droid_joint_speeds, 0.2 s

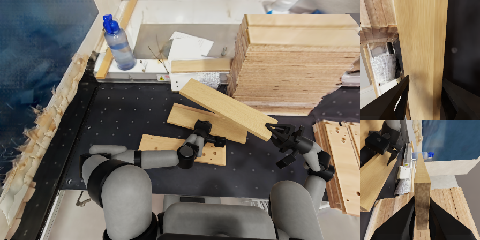R joints 30 22 45 -128 18 -70 -75, 320 -224 215, 54 84 0, 4 -2 100, 18. L joints -34 41 -82 -128 -42 57 -15, 401 -28 48, 73 -35 -59, -57 17 -80, 50. Camera 43 61 738, 49 4 -87, 5 -100 -2

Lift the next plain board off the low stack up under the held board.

[0.00, 0.00, 0.00, 0.00, 0.00, 0.00, 0.00, 1.00, 0.14, 0.06, -0.06, -0.01, -0.23, -0.02, 0.44, 0.60]
